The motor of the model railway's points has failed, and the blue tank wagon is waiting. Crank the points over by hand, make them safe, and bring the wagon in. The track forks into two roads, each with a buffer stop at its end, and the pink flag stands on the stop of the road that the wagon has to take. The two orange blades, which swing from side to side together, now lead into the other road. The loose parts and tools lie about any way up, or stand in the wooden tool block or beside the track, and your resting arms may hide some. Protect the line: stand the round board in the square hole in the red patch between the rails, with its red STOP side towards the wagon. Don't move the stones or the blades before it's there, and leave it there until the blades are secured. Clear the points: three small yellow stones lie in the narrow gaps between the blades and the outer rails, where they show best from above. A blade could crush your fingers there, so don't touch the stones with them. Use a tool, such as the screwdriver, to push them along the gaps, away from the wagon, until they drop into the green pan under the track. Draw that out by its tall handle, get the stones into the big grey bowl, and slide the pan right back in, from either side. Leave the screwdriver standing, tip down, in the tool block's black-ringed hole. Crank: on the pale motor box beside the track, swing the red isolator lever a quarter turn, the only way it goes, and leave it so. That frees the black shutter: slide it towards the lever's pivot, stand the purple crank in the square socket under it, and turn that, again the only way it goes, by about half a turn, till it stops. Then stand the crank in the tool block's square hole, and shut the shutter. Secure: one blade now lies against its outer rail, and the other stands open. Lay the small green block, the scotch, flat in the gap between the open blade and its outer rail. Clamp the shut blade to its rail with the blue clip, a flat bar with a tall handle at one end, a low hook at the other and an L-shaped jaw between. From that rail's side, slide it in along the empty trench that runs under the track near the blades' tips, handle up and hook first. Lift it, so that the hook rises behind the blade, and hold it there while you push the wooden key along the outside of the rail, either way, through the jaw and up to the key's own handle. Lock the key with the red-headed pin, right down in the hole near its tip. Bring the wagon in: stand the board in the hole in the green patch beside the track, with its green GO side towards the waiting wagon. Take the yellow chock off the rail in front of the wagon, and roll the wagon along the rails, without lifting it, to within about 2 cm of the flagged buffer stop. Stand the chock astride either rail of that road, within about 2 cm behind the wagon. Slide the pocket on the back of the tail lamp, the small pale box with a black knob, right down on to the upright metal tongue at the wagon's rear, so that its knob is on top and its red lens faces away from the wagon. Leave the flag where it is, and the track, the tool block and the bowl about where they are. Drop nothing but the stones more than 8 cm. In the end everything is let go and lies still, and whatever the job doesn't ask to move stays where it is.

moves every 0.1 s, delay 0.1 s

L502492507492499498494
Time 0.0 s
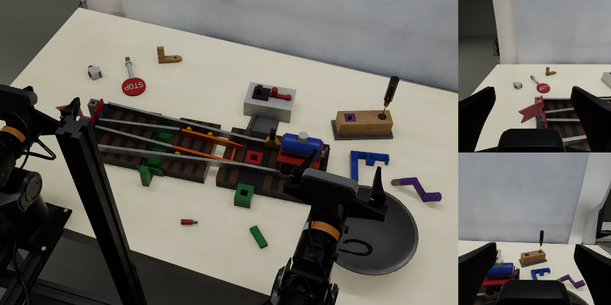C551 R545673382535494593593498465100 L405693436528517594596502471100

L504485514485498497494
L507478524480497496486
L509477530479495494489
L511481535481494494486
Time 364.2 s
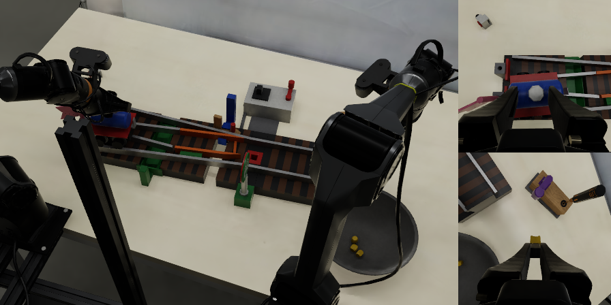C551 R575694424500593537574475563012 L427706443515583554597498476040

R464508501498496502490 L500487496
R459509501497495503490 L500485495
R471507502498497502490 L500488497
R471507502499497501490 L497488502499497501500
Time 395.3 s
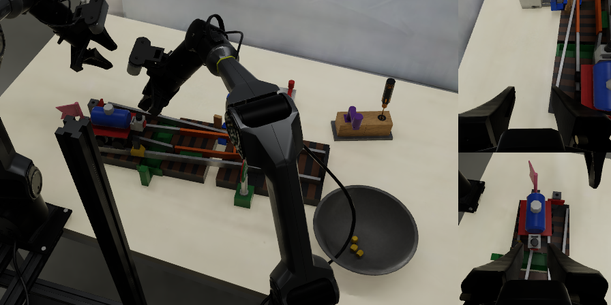C551 R451698443437577509515501599030 L425697478556582511492518402047

hold
hold
hold
hold
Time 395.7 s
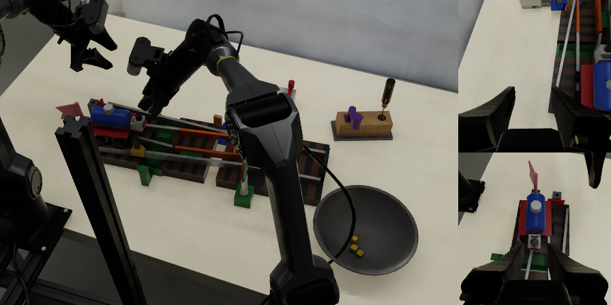C551 R451698443437577509515501599030 L425697478556582511492518402047

hold
hold
hold
hold
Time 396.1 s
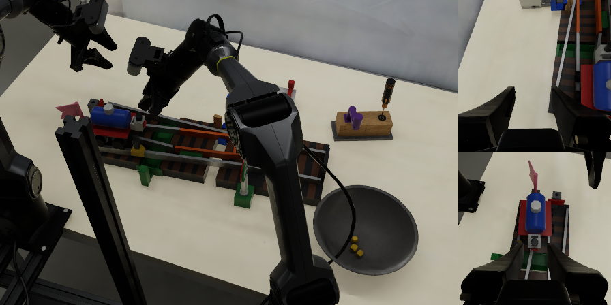C551 R451698443437577509515501599030 L425697478556582511492518402047

done
